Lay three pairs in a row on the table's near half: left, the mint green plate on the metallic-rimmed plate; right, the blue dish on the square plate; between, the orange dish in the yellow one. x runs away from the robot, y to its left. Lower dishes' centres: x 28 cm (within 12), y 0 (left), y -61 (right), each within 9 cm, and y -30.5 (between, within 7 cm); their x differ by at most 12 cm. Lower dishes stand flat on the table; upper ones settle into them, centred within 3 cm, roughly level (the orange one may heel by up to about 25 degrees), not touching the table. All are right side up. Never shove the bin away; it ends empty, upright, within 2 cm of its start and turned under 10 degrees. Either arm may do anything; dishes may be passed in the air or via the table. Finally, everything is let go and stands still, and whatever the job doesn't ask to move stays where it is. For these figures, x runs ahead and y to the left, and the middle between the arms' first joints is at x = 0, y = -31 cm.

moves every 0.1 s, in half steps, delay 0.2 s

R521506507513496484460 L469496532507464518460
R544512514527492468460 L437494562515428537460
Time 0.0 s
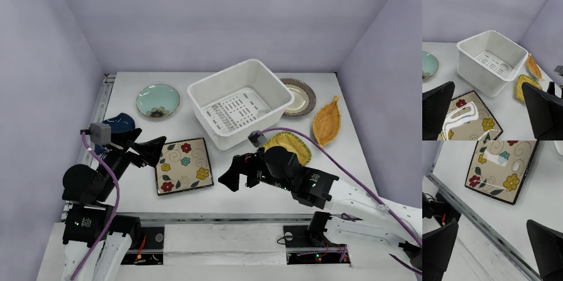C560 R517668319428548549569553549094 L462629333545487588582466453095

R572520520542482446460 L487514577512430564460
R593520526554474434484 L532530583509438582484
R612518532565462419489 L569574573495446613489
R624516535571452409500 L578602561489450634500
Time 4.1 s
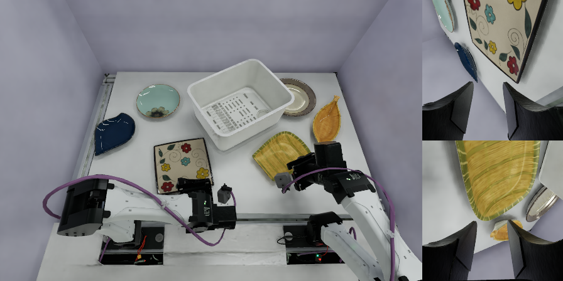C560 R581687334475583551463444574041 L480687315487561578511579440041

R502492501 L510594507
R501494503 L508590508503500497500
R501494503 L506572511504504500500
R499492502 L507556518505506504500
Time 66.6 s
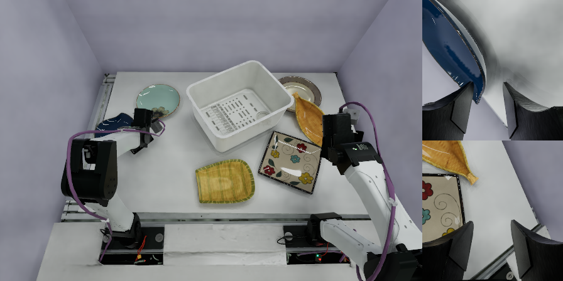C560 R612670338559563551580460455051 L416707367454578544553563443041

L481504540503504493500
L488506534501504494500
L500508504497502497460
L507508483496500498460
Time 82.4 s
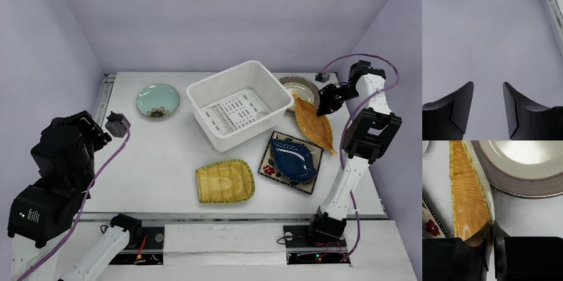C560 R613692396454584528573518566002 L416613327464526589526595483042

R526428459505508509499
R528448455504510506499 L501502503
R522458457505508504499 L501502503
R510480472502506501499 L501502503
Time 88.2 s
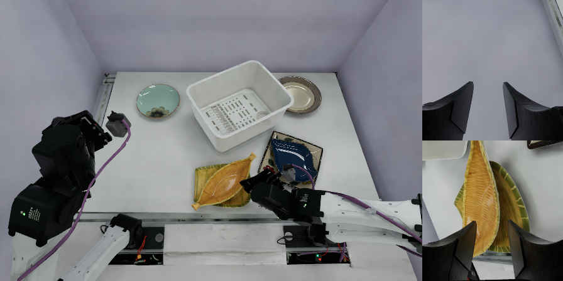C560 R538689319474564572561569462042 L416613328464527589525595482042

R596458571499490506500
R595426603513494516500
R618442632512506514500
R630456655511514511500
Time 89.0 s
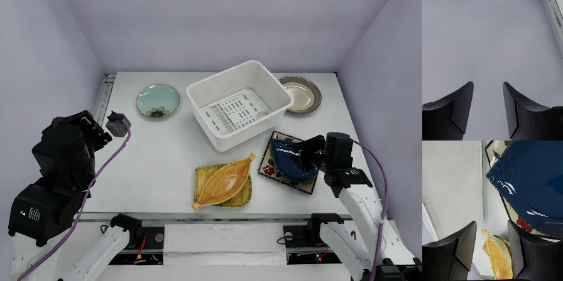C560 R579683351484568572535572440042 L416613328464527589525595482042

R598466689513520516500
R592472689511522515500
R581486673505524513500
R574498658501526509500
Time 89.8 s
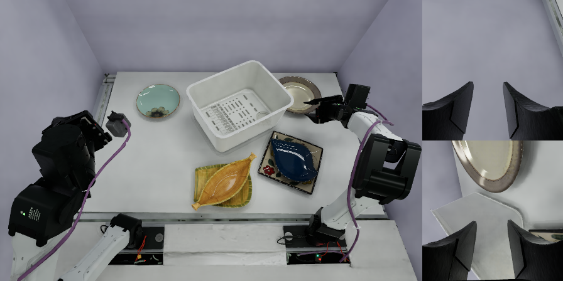C560 R601683397483567572512574434042 L416613328464527589525595482042

R523504532502510496500
R521504522502508494500
R520506519502508494500
R520506519502508494500
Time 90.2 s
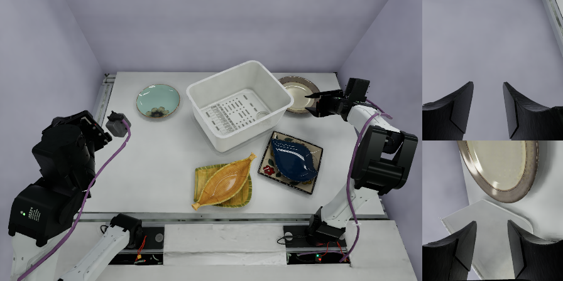C560 R602682401483566573511575435042 L416613328464527589525595482042

R520508519502508494500
R520508519502508494500
R520508519502508494500
R520508519502508494500
R520508519502508494500
R518506519502506494500
R515506517502506496500
R512498514
R511492511
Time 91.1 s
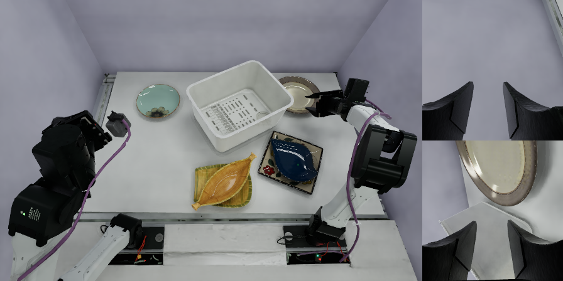C560 R603684402485567573510574434042 L416613328464527589525595482042

R509490510
R507492509
R507492509
R508492508
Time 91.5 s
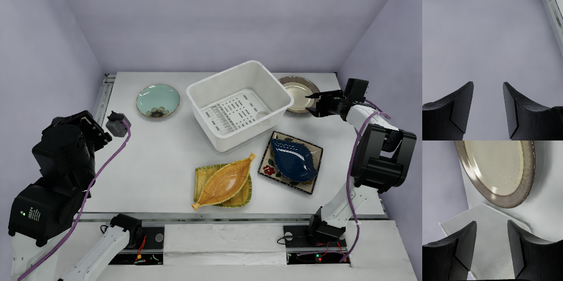C560 R603684403486567573510575434042 L416613328464527589525595482042

R508492508
R508492508
R507492509
R507492509
R508494508
R506496507
R505498504
R507498505
R505498504
R505498504
R505498504
R505498504
R505498504
R505498504
R505498504
R503498503
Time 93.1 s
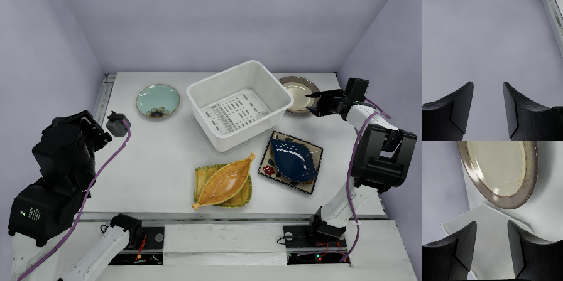C560 R604683403487566574510575435042 L416613328464527589525595482042

hold
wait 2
R503512503503500499500
R505524504505498498500
R506546502505500498500
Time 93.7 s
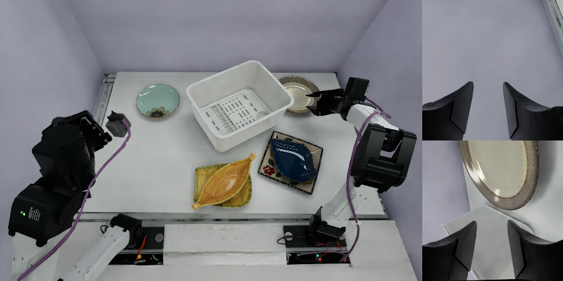C560 R604683404487566574510575435042 L416613328464527589525595482042

R504568495505500498500
R499594487
R497606486497500501500
R497604486496500500500
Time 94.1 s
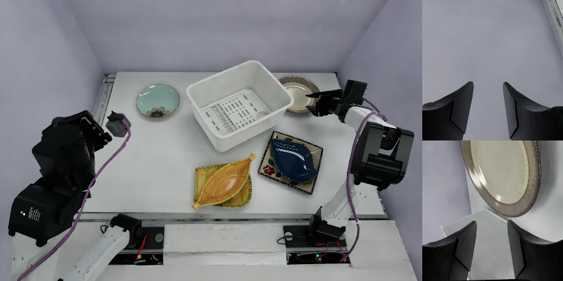C560 R605689405488563577511578438042 L416613328464527589525595482042

R497598486
R498576495496502500500
R499556506496506498500
R496536520494504499500
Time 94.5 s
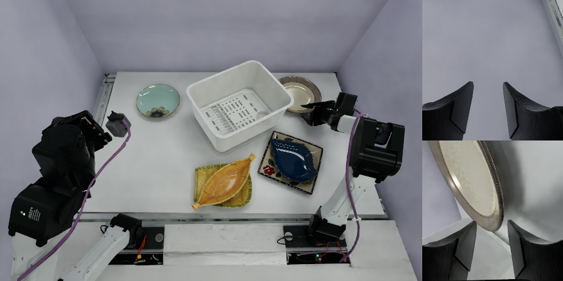C560 R605704404488565575510576436042 L416613328464527589525595482042

R489524530494502499500
R487520531492500499500
R479520524491498501500
R477518497490494502460
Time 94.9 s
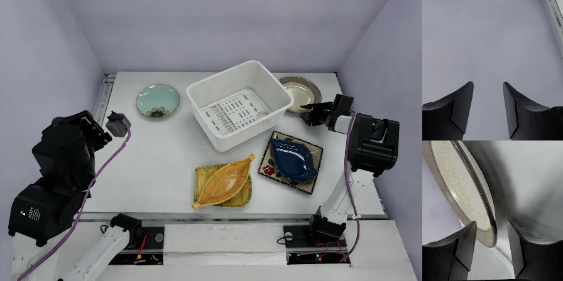C560 R606706410490564576509577437042 L416613328464527589525595482042

R480516476490494504460
R484514467490494504472
R485508468492494503488
R485506474493494501488
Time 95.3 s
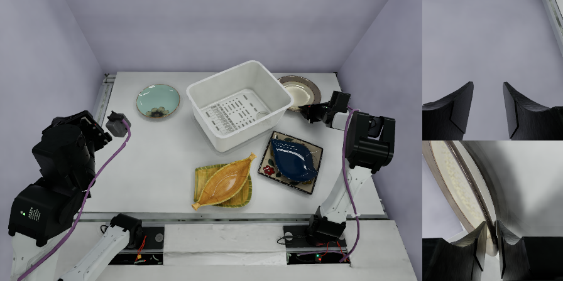C560 R605707412490565576509576436013 L416613328464527589525595482042

R484504480496494500488
R484504480496494500490
R484504480496494500490
R484504480496494500490
R484504480495494502490
R486504481496494500490
R489504480496496500490
R489506480496496500490
R489504480496496500490
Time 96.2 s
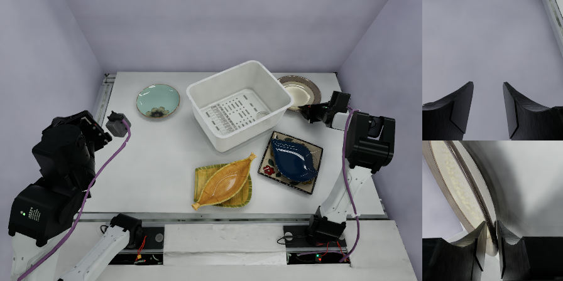C560 R605707412490564576509576436013 L416613328464527589525595482042

R491504481493496501490
R491504481493496501490
R491504481493496501490
R489504480493496501490
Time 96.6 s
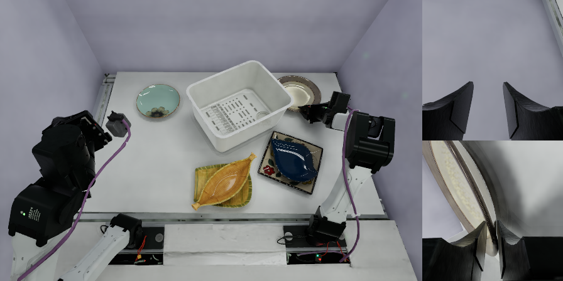C560 R605707412490564576509577437013 L416613328464527589525595482042

R489504480493496501490
R489504480493496501490
R491504481493496501490
R496450500504502502490
R500398522515510500490
R504340532523518501490
R505290545534526501490
R510256552540532502490
R514224558548538499490
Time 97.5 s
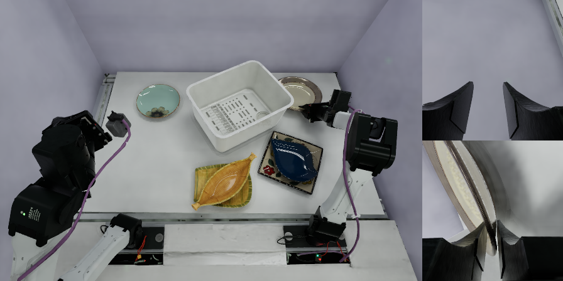C560 R605702410493568573505574432012 L416613328464527589525595482042

R516202559555540499490
R516180559560538497490
R499162554566530498490
R486156544568524498490
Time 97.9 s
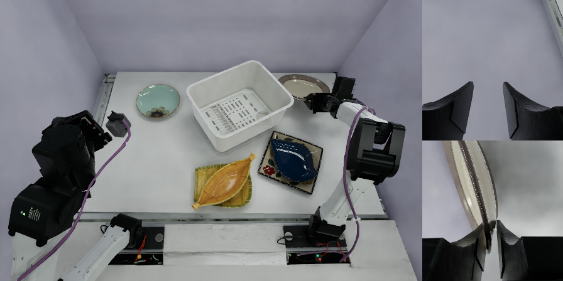C560 R606684411506568573496573432012 L416613328464527589525595482042

R458168523568512498490
R433184504565500499490
R396230480561478500490
R366268463556462502490
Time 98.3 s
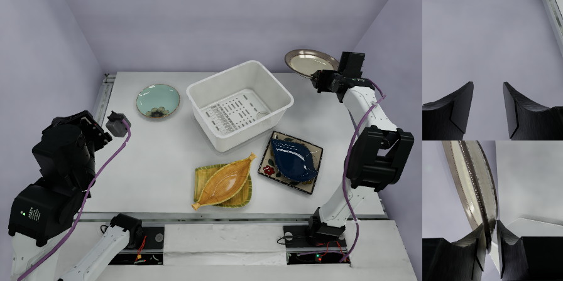C560 R599653414511560579495580440012 L416613328464527589525595482042

R344310443552448505490
R330336430549438503490
R315358413546428504490
R307372401543420505490
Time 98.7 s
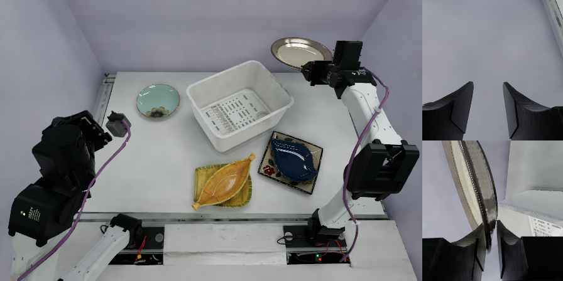C560 R582644406496558581504582442012 L416613328464527589525595482042

R298378393543416507490
R291378388543412512490
R284372389544412514490
R279366391544412519490
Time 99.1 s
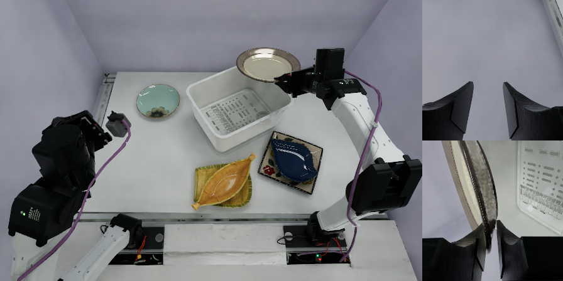C560 R553644389467560573525580445012 L416613328464527589525595482042

R280366394543418522490
R281362396541424526490
R283360412540438530490
R285368428538448533490
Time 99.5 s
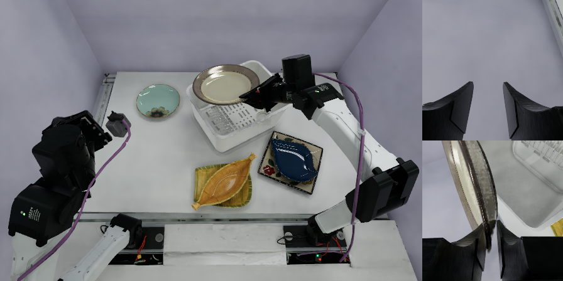C560 R522642369441561553544579458012 L416613328464527589525595482042

R287372434538452538490
R287368438540452543490
R294382439540452549490
R297390436539448556490
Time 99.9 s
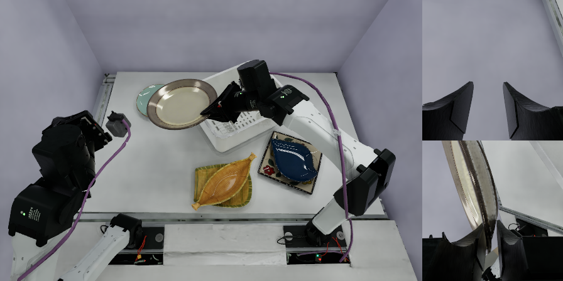C560 R487642352426560532554580475012 L417613328464527589525595482042

R312432436536452554490
R322466438530454552490
R341488445528460553490
R354498455527464555490
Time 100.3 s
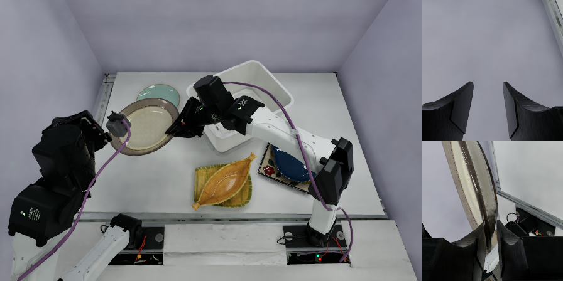C560 R463654340420558517557581488012 L417613328464527589525595482042

R378506470525470554490
R393508481524474556490
R417506495522484555490
R433502509520490554490
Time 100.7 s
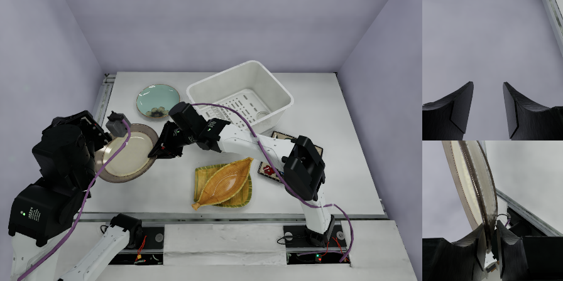C560 R452674334419558509558581493012 L417613328464527589525595482042

R444492513521492552490
R446482519521494552490
R449480518519494547490
R452486516516496544490
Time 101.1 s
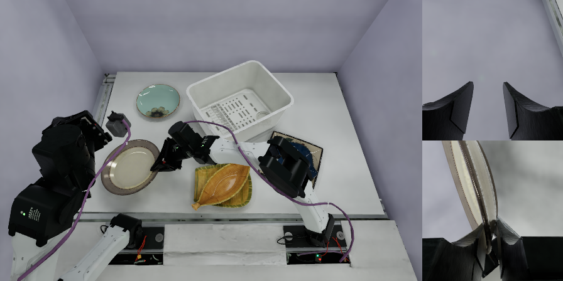C560 R451696333420559507559581493012 L417613328464527589525595482042

R469516511510498528490
R490558504502500510490
R495552502
R495544502497500501490
